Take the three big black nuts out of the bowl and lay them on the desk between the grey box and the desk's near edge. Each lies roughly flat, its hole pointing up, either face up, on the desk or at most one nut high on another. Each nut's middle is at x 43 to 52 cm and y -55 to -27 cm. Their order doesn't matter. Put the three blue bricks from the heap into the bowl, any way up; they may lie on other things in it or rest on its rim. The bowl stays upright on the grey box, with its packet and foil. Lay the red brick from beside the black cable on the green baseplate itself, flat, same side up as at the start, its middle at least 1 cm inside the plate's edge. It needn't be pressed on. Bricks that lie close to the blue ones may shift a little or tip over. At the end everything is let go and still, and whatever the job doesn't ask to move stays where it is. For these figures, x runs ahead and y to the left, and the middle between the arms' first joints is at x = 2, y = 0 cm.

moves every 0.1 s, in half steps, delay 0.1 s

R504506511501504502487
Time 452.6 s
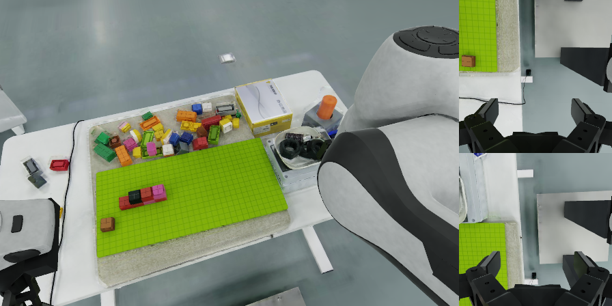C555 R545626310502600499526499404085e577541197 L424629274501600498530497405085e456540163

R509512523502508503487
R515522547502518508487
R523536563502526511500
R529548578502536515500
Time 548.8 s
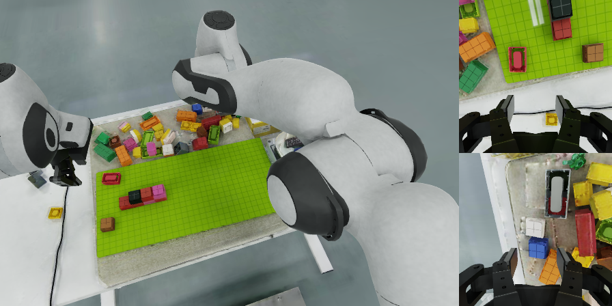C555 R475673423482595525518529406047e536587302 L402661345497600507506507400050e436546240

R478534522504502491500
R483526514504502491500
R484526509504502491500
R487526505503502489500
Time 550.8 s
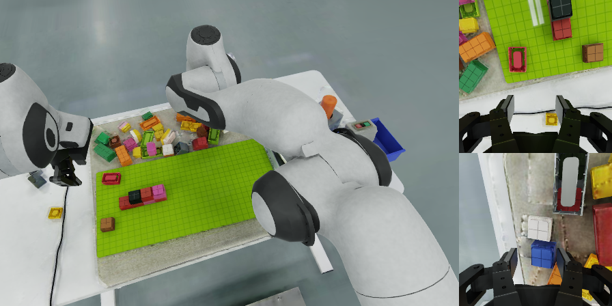C555 R472681426487595528518530406047e532600304 L402661345497600507506507400050e436546240

R503498498
hold
hold
hold
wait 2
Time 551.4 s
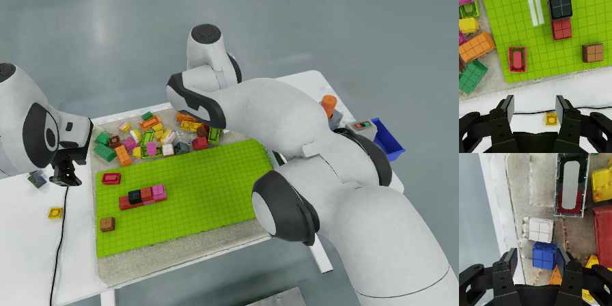C555 R472681426487595528518530406047e532600304 L402661345497600507506507400050e436546240

hold
R498500497
R498500497
R498498497
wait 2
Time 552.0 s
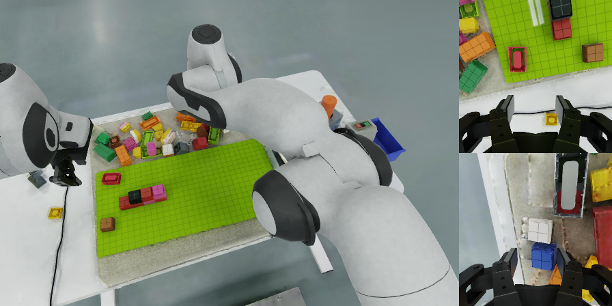C555 R472682426487595527518529406047e532600304 L402661345497600507506507400050e436546240

hold
hold
R499502498
R497506499
R497510499
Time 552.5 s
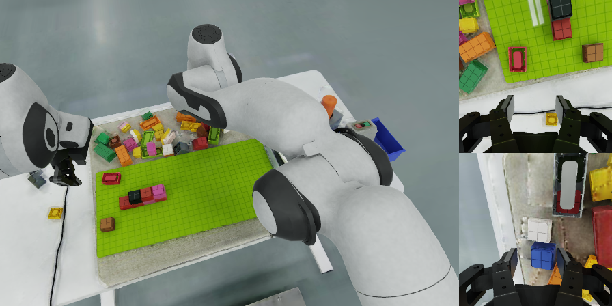C555 R472682426486595527518529406047e532599304 L402661345497600507506507400050e436546240

R496512500502498499500
R497514502
R495516503
R496516505
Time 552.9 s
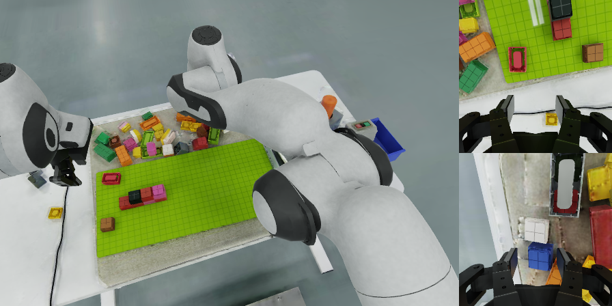C555 R472683425487596526518528406047e532599304 L402661345497600507506507400050e436546240

R494518506
R492518507
R493518508
R492518509
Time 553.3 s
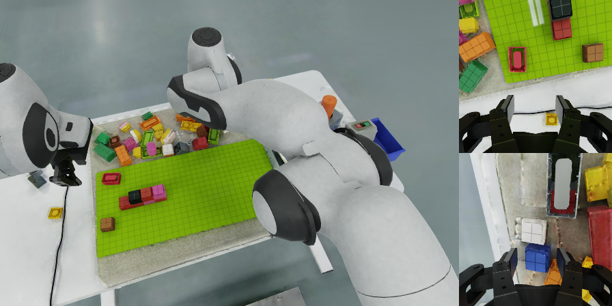C555 R472684425487596526518528406047e532599304 L402661345497600507506507400050e436546240

R492518509
R492518509
R492518509
R492516509
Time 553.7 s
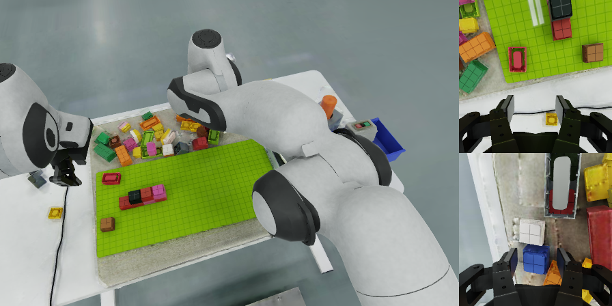C555 R472685424487596526518528406047e532600304 L402661345497600507506507400050e436546240

R493512511
R493510511
R493510511
R492508509
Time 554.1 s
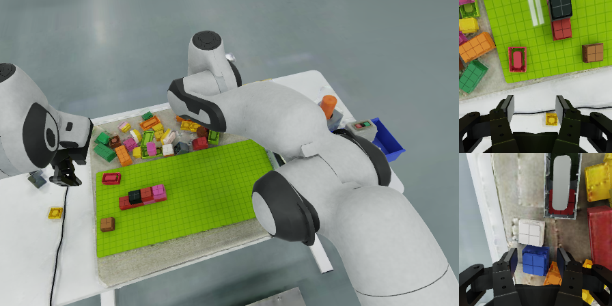C555 R472686425487596526518528406047e532601304 L402661345497600507506507400050e436546240

R493506508
R493502508
R497500506
R500498504
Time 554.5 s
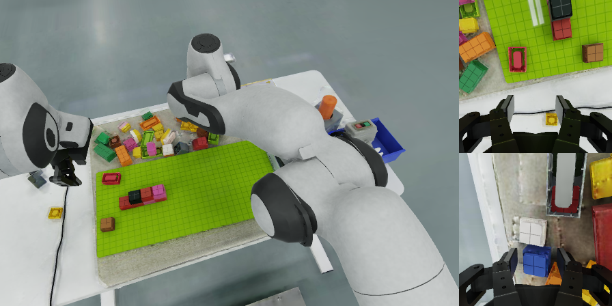C555 R471687425486595527518530406047e531602304 L402661345497600507506507400050e436546240

R504498502
R504498500
R503498498
hold
